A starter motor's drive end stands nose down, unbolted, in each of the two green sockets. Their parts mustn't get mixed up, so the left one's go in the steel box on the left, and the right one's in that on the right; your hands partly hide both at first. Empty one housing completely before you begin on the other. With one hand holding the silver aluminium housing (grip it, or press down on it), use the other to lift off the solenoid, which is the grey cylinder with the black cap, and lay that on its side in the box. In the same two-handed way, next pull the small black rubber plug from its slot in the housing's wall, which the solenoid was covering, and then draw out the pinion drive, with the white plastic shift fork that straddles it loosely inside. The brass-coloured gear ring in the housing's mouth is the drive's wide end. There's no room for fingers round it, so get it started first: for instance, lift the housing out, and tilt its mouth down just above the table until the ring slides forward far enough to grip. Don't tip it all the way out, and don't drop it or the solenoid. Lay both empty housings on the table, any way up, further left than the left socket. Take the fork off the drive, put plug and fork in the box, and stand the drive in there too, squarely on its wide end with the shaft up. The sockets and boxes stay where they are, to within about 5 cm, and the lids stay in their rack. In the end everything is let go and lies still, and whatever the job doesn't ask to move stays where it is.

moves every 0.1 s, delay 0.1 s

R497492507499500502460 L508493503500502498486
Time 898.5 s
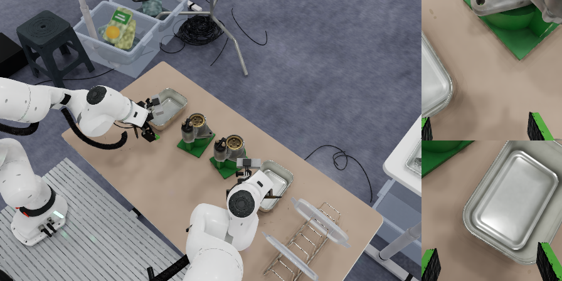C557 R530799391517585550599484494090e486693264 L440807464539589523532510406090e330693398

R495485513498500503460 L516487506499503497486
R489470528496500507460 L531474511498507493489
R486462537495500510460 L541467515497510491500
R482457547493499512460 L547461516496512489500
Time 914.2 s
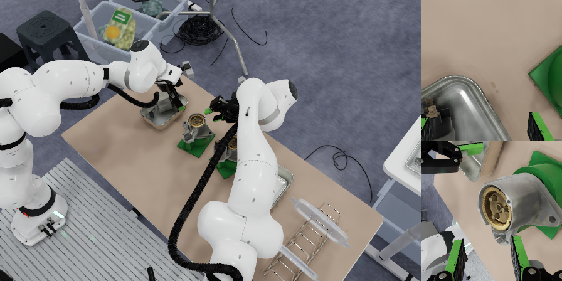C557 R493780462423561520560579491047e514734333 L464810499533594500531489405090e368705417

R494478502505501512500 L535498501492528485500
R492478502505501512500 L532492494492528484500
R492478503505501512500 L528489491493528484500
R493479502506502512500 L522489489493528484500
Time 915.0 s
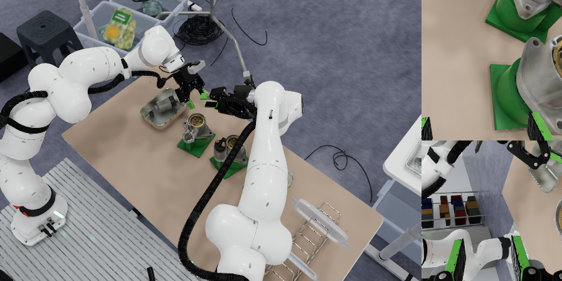C557 R487760464408525530527596503047e519730329 L485804491548566441438478425090e378726442

R491480501505502512500 L502482476493528485500
R492481501505502512500 L497481473494528486500
R491481500505502512500 L493480471494528486500
R492484501505502510500 L490481472495525488500
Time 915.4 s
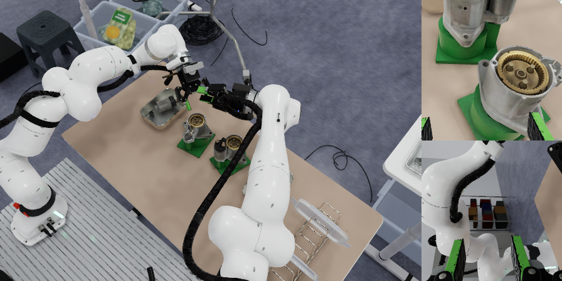C557 R484752465406508533512599509047e520729327 L485798481535551421412488454090e380738451

R493487501504502508500 L489484476496521490500
R495491500502501506500 L490488483498515494500
R497494500502501504500 L493490488499510497500
L496495495500504499500
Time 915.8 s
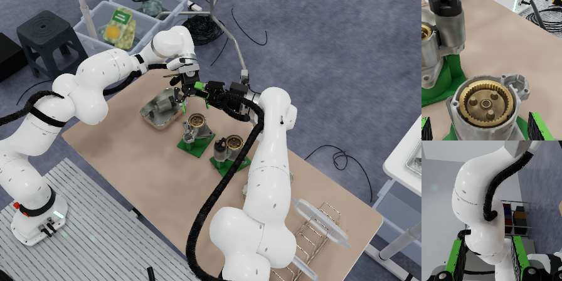C557 R481747465406497534501599513047e521729326 L481793472519542411402499478090e383749455

L497499498
L498499499
L498498498
L499499498
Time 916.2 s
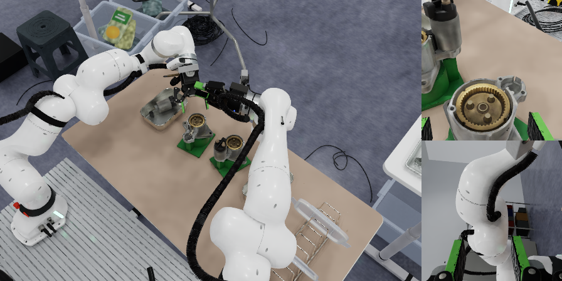C557 R481747465406495534500599514047e521729326 L481792472518542411402500480090e383750456

L499499498
L499499498
L499499499
hold
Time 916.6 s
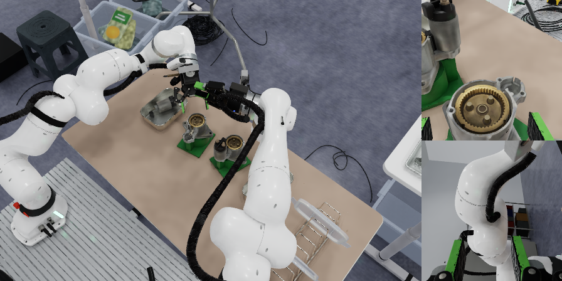C557 R481747465406495535500599514047e521728326 L481792471518542411402500481090e383750455

hold
hold
L501509492
L502519485
L504524481
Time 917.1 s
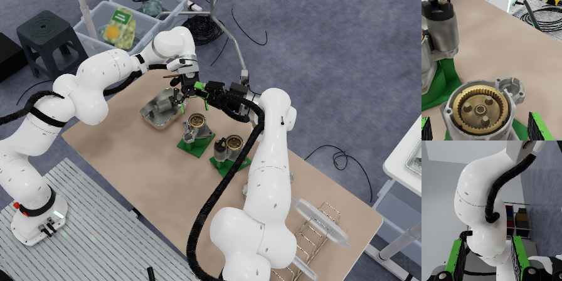C557 R481747465406495535500599514047e521728326 L481796468517542411402499481090e383747454

L504522483
L502517488
L502516489
L501508494500501499460
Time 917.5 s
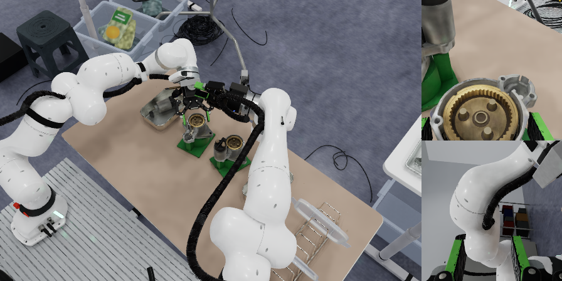C557 R481747465406495535500599514047e521728326 L482803463517542411402499481090e384743451

L501502498500501499460
L500499501500500500460
L500499501500500500460
L500488501500500500460
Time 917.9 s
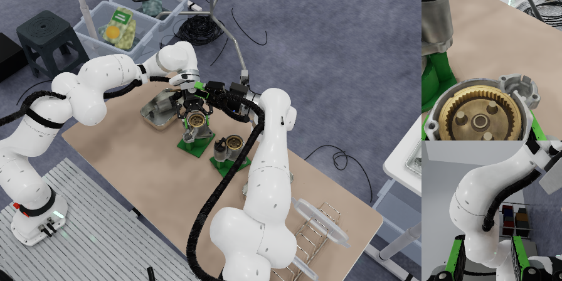C557 R481747465406495535500599514047e521728326 L482804462517542411402500482080e384743450

L500477501500500500460
L501460500
L500450498
R499501499 L491451493495497505490
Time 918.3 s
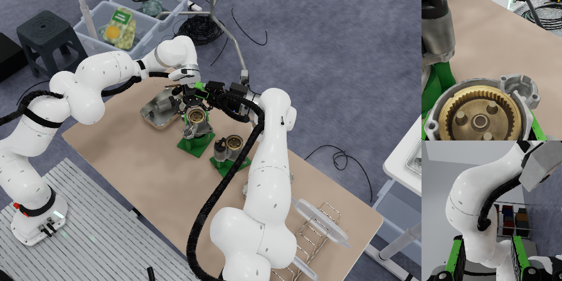C557 R481747465406495535500599514047e521728326 L482795462516543411402500482080e383740450

R497501499 L481456489492495511490
R496502499 L468460483487492519490
R495502499 L463462480484489524490
R494503499 L465465480483488525490
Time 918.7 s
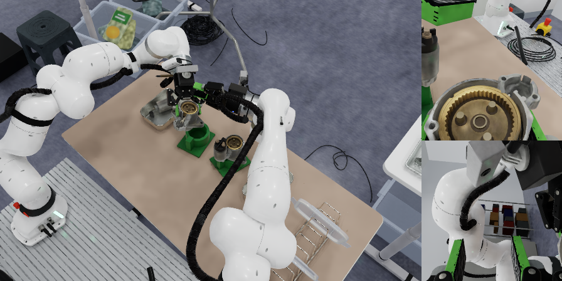C557 R479747465406495535500599514047e521728326 L470778457516534407409469473080e375727446

R494503499 L469467482484488525490
R494503499 L476466485484489525490
R495503499 L478467487483489525490
R494503499 L482470490483489525490
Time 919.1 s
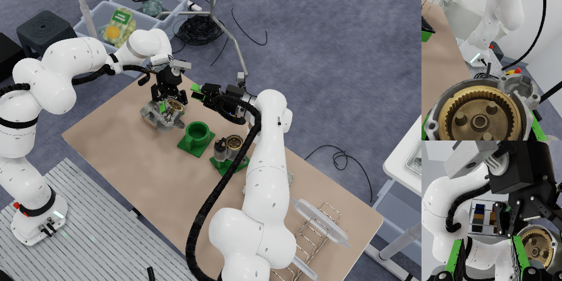C557 R477749464406495535500599514047e520727325 L460769452520522405430435470080e367715440

R494503499 L486471492484488525490
R494503499 L492471494484488525490
R494503499 L496471496484488525490
R495502499 L500476499486490522490
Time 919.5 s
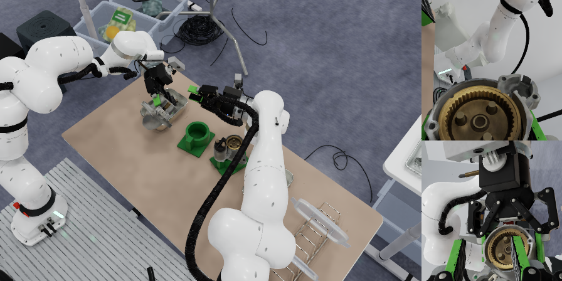C557 R475750463406495535500599514047e520726325 L454759450531510405466408479080e359708435

R496502499 L502480501488492518490
R497501500 L503484501491494512490
R498501500 L503487501493496507490
L502490500497498503490
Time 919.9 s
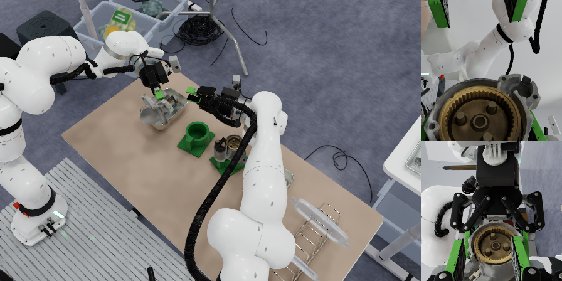C557 R474751463406495535500599514047e520726324 L455755450539505408491401491080e356705432

L501491499
L500492499
L500493499
L501494499
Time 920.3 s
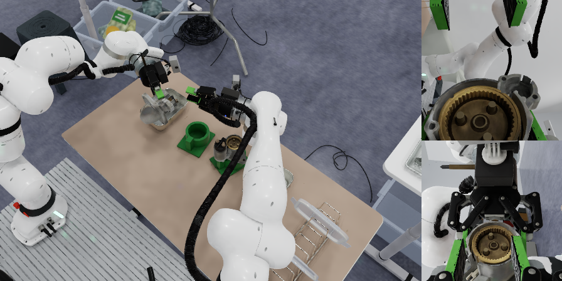C557 R474751463406495535500599514047e519726324 L455754450540505408493401492080e356704431

L501493499
L500494499
L500497500
hold
hold
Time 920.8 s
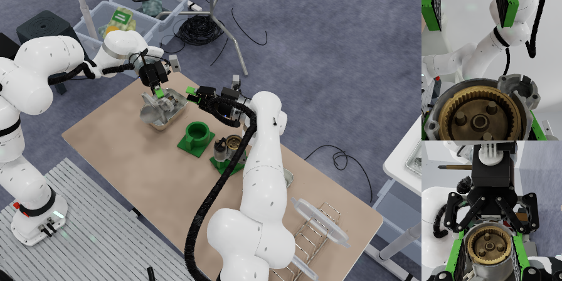C557 R473751463406495535500599514047e519725325 L455753450540504408493401492080e355704431

hold
R490499502502500498512 L500499500499500501490
R480497503504500496512 L500498500498500501490
R470496505506501494510 L500498500497500502490
R469497505507502493500 L500499500497500502490
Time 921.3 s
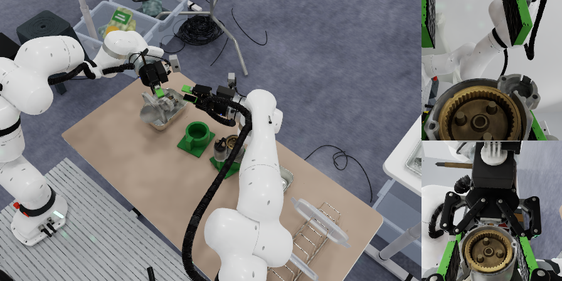C557 R468750464406497535504598519059e517725325 L455752450540503408494400494080e355704431

R477499502504501496500 L500498500497500502490
R484499500 L500498500497500503490
R492499497496500504500 L500496500494500506490
R494500494492501507500 L500494500491500508490
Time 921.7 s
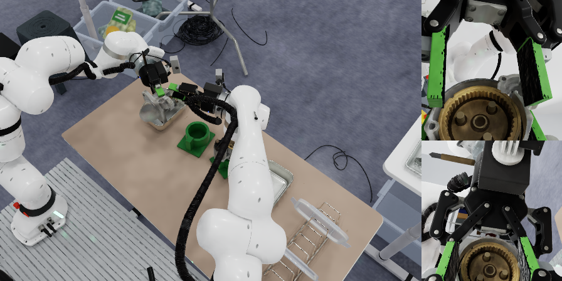C557 R459749465407500536508597522060e513722325 L455751450540500408498400499080e356705431

R496499494490500510500 L500492501489500509490
R499497496489500511500 L501492501488500510490
R500497498489499511500 L502491502488500511490
R500498499489500510500 L503492502488500511490
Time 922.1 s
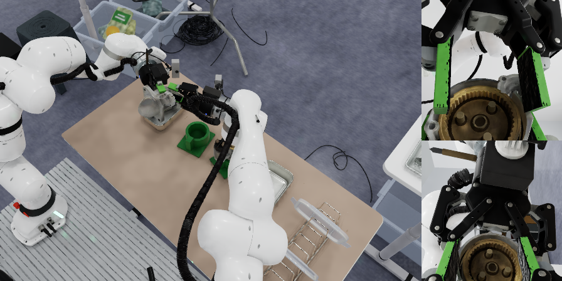C557 R458748464408492537494600507060e514722324 L455748450540491409513402515080e356705432

R500498499489499510500 L503492503488499511490
R500498500489499510500 L504492503488499511490
R499498499492499507500 L503494502491499508490
R499498499495500505500 L503496502493499506490
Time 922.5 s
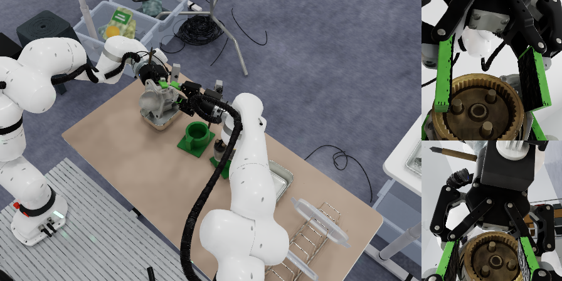C557 R458748465409485539480598491060e515723324 L456745451542482411527409532080e356706433

R498498498497500503500 L502498501496499503490
R498499498
R498499497
R498499497
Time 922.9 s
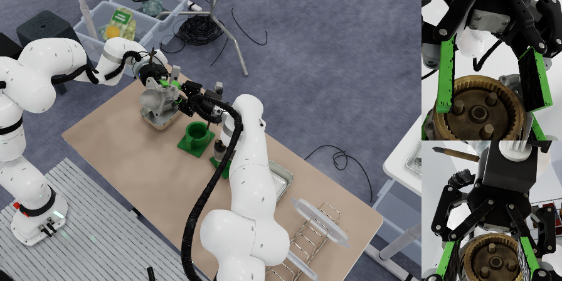C557 R458747465410484540477597488060e515723324 L456744451543479412531412536080e356706433

R499499497
R498500498
R498500498
R498500498
R499501499502499498500 L501500500501500500490
R499503499504499496500 L501501500502500499490
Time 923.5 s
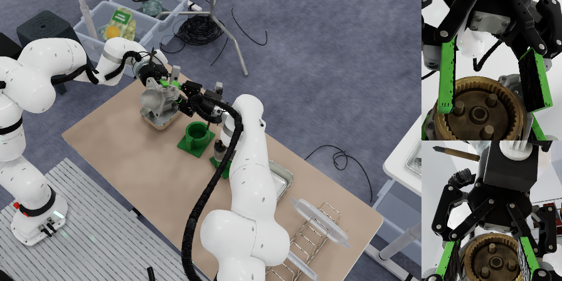C557 R458747465410484540477597488060e516722324 L456744451543479412531412536080e356706433

R498504499507499493500 L500503500506500496490
R497505499509499492500 L499505499509500493490
R497506499511499489500 L499507499511500490490
R497506498512500488500 L499507499512500488490
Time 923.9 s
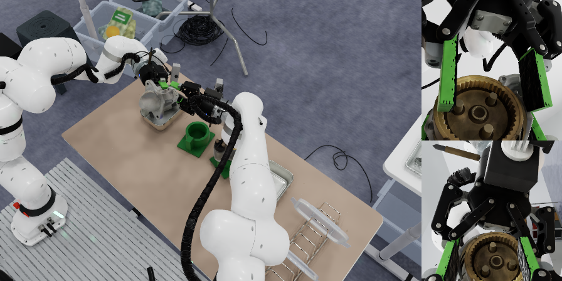C557 R458748464408488538487599500060e515722324 L455746451542484410523407527080e356706433

R498506498513500487500 L500508499513500488490
R498506498513500487500 L499507499514500488490
R499505499512499487500 L500507499512500490490
R499505500511499488500 L500505499510500491490
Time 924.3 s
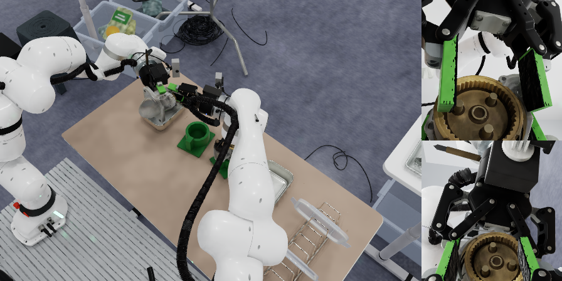C557 R458748464407497537504598519060e514721323 L455750450540495408506401508080e356705432

R500504501509500490500 L500503499507500493490
R500504502507500493500 L500502499506500496490
R500503501504500496500 L499500499503501498490
R500504501 L500499498
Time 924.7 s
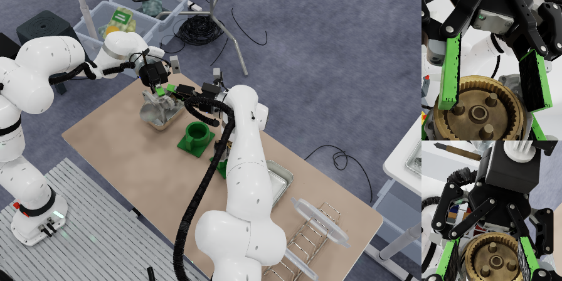C557 R458748464407503537516593532060e513720323 L455752450540501408497400498080e355705432

R500504501 L500499498
R500504501 L500498498
R500503501 L500498498
R500503501 L500498498
R500503501 L500498498
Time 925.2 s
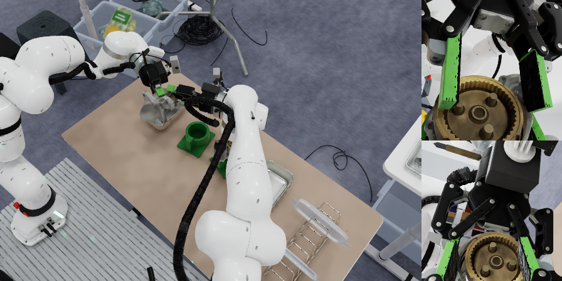C557 R458748464407503537516593532060e513720323 L455752450540501408497400498080e356705432

R500503502 L500498499
R500504502
R500504502
R500504502
R500504502
R501506503499501499513
R501507505499501500513
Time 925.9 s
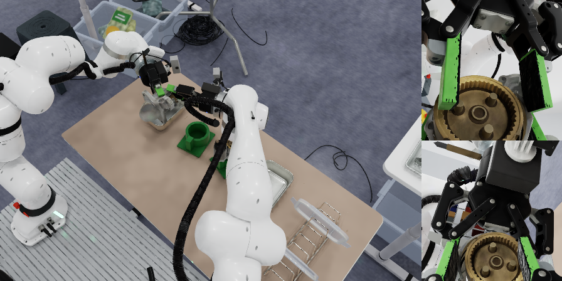C557 R458748464407503537516593532061e513720323 L455752450539501408497400498080e356705432

R501507506499501500511
R502505507
R502504506
R502504504
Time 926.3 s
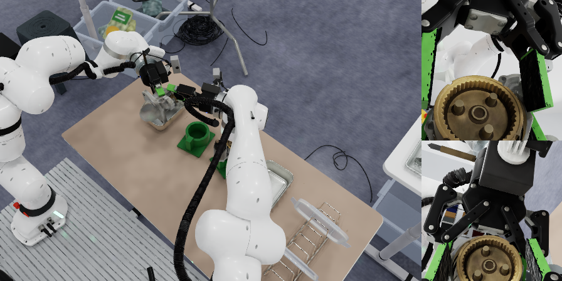C557 R458749465407503537516594531073e513721324 L455751450539501408497400498080e356705432

R501503502
L500502501
L500502501
hold
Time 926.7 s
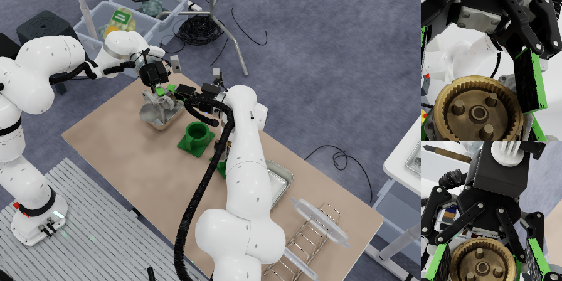C557 R458750466407504537516594531073e513722324 L455751450539501408497400498080e356705432

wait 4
R499500498496499503500
R498500496493498506500
R498500495493497507500
R499499495494498506500
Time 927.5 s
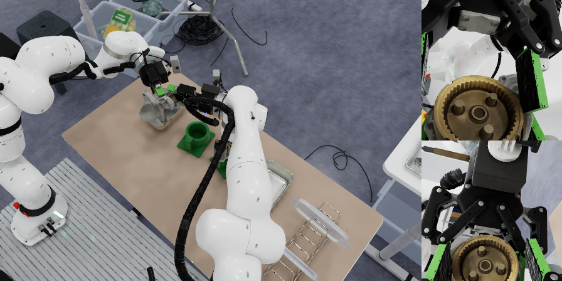C557 R457751465406502535511596525073e513722325 L455751450539501408497400498080e356705432

R499497496497499503460
R499496498500500501460
R500497498500500501460
R499499498500500501460
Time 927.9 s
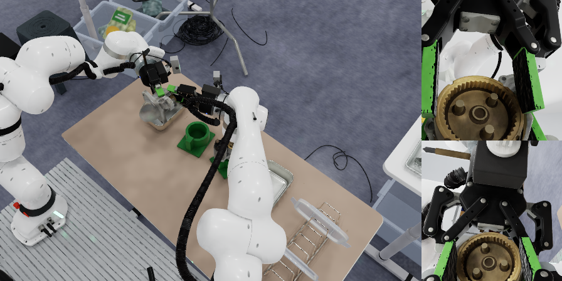C557 R457750464406500534507598521062e513723325 L455751450539501408497400498080e356705432

R499499498500500501460
R499499499501500500460
R500499499
R499500499503500498490 L499502501504500496490
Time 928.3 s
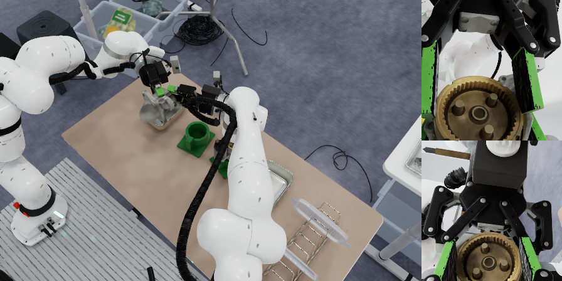C557 R457750464406499534507598521062e513723325 L455751450539501408497400498080e356705431

R498500500506500495490 L498505501508500493490
R496501501509501491490 L496509502513500489490
R495500503511501488490 L494511503517500485490
R495501503512501487490 L493512503518501483490
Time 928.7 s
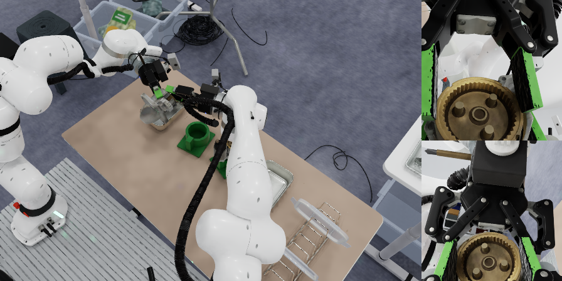C557 R456750464406504535516594532062e513721324 L454753451540508409484403484080e355704430

R495501503513501487490 L493512503518501484490
R495501502513501487490 L494513503518501484490
R495501501513501487490 L494513503519501484490
R494500501515501486490 L494512503519501484490
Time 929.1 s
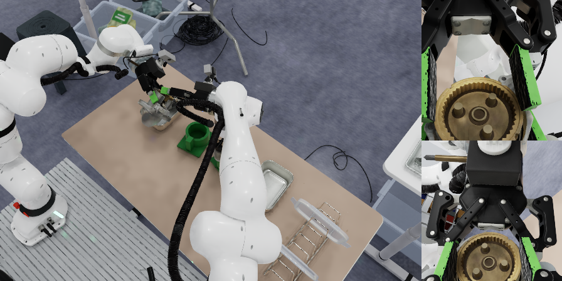C557 R453751465409516538535578551062e509718322 L452758453544524413458420457080e351701426

R494500501516501485490 L495512504518501484490
R494501500517502484490 L495512504518501484490
R493501500517502483490 L495512504518501484490
R493500500517502484490 L495511505519501484490
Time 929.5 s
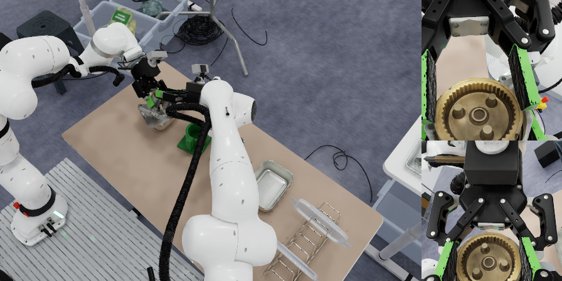C557 R450751465414526543550556566062e505714319 L452761455550533420443443441080e348699422

R494499500517501485490 L495511504518501485490
R497495501513501489490 L496514503514501489490
R499491502509501492490 L495516501510501492490
R502484504505501496490 L495519499505501496490
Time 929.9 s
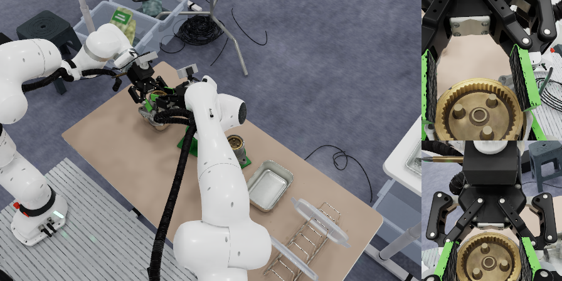C557 R447752464420532550559530575062e501710315 L451765456556540427433470432080e344697417

R503481504 L495520498
R505478505 L495523496
R506475506 L495526496
R507476505 L489529497503501501490
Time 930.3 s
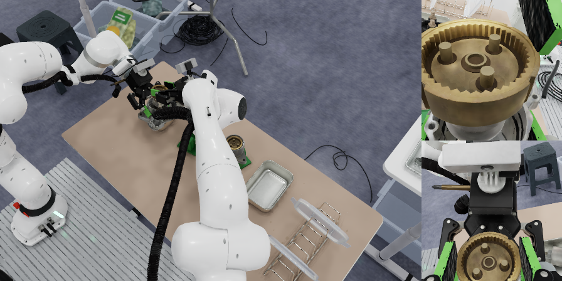C557 R449745466421533552560527575062e501709315 L449772455557540428433472431080e344696417

R507479504499500500490 L484529499505502503490
R512490500496501499490 L466529508514504509490
R517498497493502498490 L452528515520506513490
R519503494493503497490 L443526521524506515490
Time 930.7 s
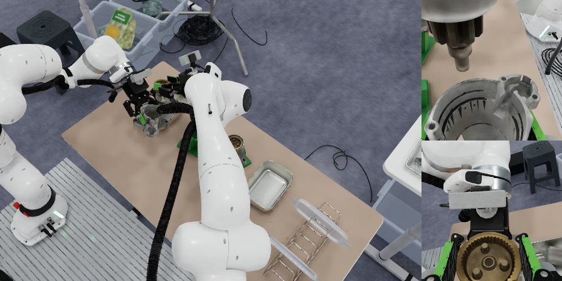C557 R453741466422536551561529574062e501709314 L440784457551553433433476430080e342696415

R519502493493503497490 L444529521524506515490
R519502493493503497490 L447533525525506516490
R520503493492503497490 L449530526524507516490
R521503494492503497490 L452528530524507516490
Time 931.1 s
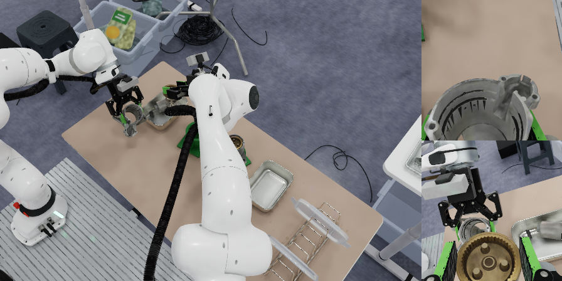C557 R460743463426545550566534568062e501707312 L418795467531583453432485428080e335694406

R520502493493502497490 L454528531524507516490
R515499495495502498490 L465528526519506512490
R512498497496502499490 L474526520514505509490
R505497499 L487527511507503505490
